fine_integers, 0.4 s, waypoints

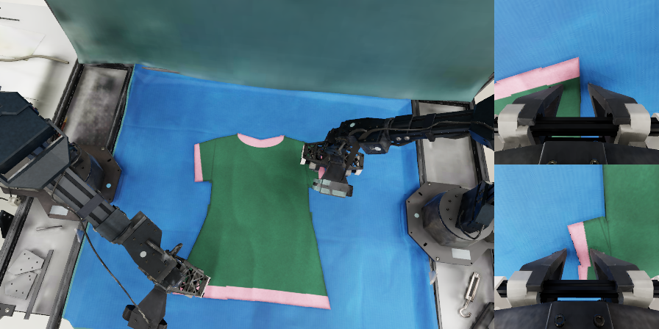R 115 -166 15, 0 0 -100, 9 100 0, 35. L -199 168 16, 1 0 -100, 28 96 0, 37. Camera -258 20 852, 40 3 -92, 11 -99 2
11458,-16631,1514,-1435,-31372,-26,3482,-19853,16762,1556,4473,31000,-41,3706

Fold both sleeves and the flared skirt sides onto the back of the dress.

11441,-16982,398,-1809,-31260,173,3588,-19855,16906,1102,4607,30967,35,3746
